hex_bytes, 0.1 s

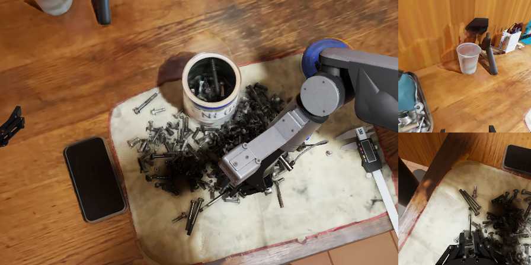R 55 1011 207, -51 77 -39, -60 0 80, 12. L -334 929 313, 11 58 81, 99 -1 -13, 70. Camera 1056, 0 96 29, 100 0 0

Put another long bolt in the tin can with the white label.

848810857800800800D5B800800800800800800000
